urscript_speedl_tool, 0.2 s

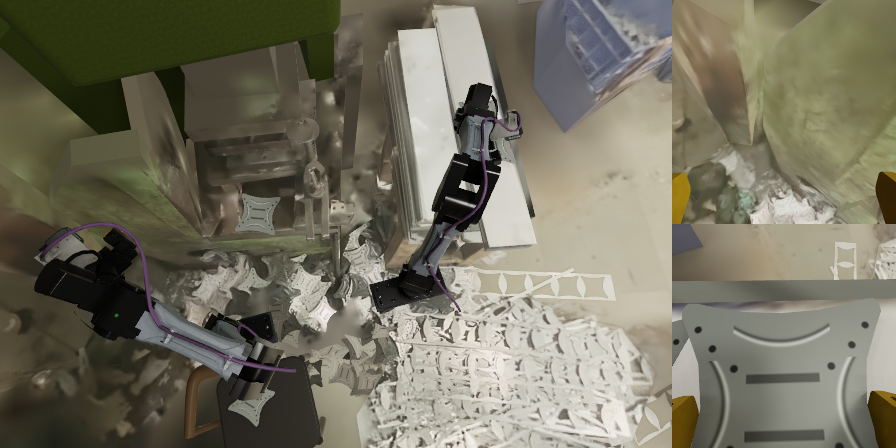R 452 935 545, 68 73 8, 9 3 -100, 83. L -507 732 178, -63 50 59, 69 1 73, 93. Camera 1748, 0 95 31, 100 0 0

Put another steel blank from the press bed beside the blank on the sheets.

speedl(in_tool([-0.021, 0.006, 0.026, -0.07, -0.02, -0.06]), a=5) # right
rq_move(57) # right
speedl(in_tool([0.000, 0.000, 0.000, 0.00, 0.00, 0.00]), a=5) # left
rq_move(0) # left
